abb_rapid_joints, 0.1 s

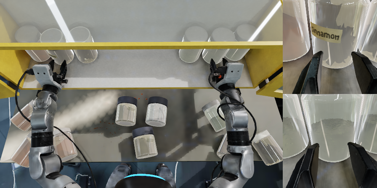R joints -59 -55 23 29 63 19 1, 497 -248 231, 99 11 -8, 10 -99 -3, 37. L joints -49 64 -13 28 -62 18 -7, 460 336 226, 100 2 -7, 2 -100 3, 37. Camera 90 7 805, 41 3 -91, 6 -100 0
T_ROB_R: MoveAbsJ [-59.0,-55.4,22.5,29.1,63.0,18.7,1.2], vmax, fine, tool0;
T_ROB_R: g_MoveTo 36.5;
T_ROB_L: MoveAbsJ [-49.2,63.9,-12.8,28.4,-61.5,18.4,-6.7], vmax, fine, tool0;
T_ROB_L: g_MoveTo 37.0;

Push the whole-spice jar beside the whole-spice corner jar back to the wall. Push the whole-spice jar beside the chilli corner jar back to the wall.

T_ROB_R: MoveAbsJ [-62.2,-53.1,24.3,33.6,60.6,17.9,3.1], vmax, fine, tool0;
T_ROB_R: g_MoveTo 35.6;
T_ROB_L: MoveAbsJ [-53.6,62.6,-14.8,33.2,-59.7,19.1,-9.0], vmax, fine, tool0;
T_ROB_L: g_MoveTo 35.9;
